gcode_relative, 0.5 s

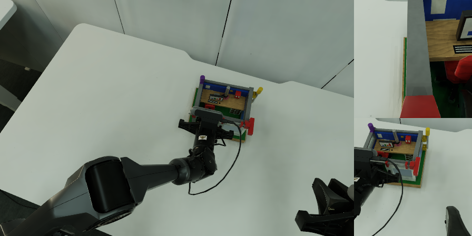R 285 -228 333, 73 24 -64, 27 -96 -5, 22. L 480 -2 59, 86 8 -50, 8 -100 -2, 7. Camera 164 -1 733, 38 13 -92, 31 -95 0

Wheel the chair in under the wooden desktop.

T1 G91 G1 X0.0 Y0.0 Z0.0 A0.0 B0.0 C0.0 S22.0
T2 G91 G1 X0.3 Y-0.4 Z0.6 A-0.2 B0.0 C0.0 S17.9
